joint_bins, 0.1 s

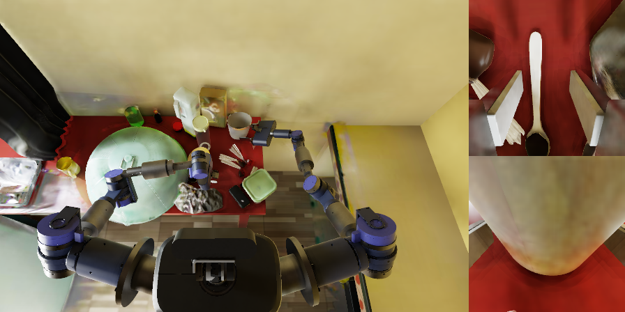R joints 142 -85 -40 -13 35 63 -110, 726 -107 32, 32 84 -44, 94 -35 1, 86. L joints 37 81 -18 -84 -51 89 12, 424 81 38, 3 -7 -100, -100 7 -4, 37. Camera -92 -32 1332, 46 -1 -89, 0 -100 1

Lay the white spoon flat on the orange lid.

128 128 128 128 128 128 128 201 128 127 127 128 126 126 131 101
